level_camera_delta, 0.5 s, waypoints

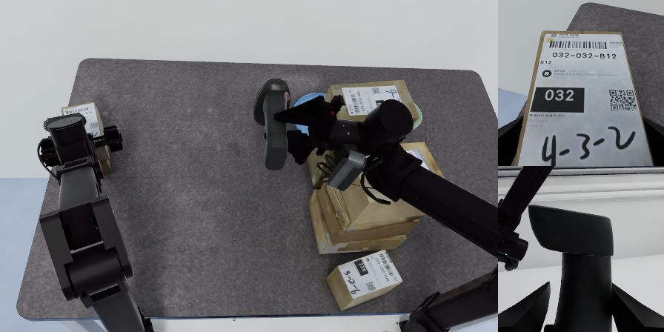R 100 500 404, -98 -17 -7, 16 -99 5, 47. L -306 782 557, -25 57 78, 94 -4 34, 90. Camera 911, 9 84 54, 99 -11 0

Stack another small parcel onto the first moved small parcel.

R500500500500500500455 L497509515501499501501
